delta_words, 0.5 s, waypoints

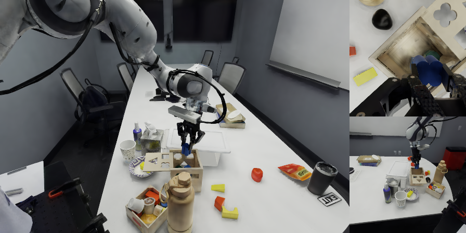R 54 460 611, -17 97 -18, -74 0 67, 36. Camera 666, 0 46 89, 100 0 0

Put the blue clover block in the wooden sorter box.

R left 8 down 63 near 13 cw 1 close 36
